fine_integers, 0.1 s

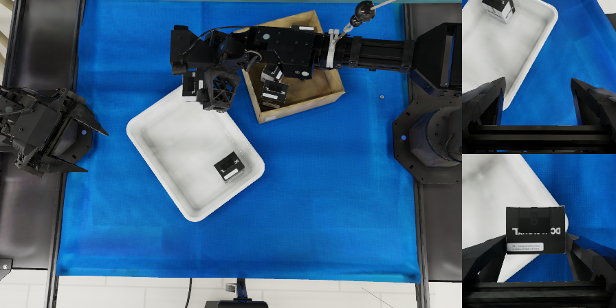R 81 95 150, 0 51 -86, 100 1 1, 58. L -81 283 225, -28 -64 -72, -91 40 0, 70. Camera -199 18 877, 18 1 -98, 3 -100 -1
8068,9466,14985,-19050,-19364,-5321,5796,-8133,28293,22458,13334,-20477,5401,7020

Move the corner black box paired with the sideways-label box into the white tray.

5124,12828,15068,-17459,-20364,-5060,5374,-8121,28315,22438,13348,-20483,5409,7020
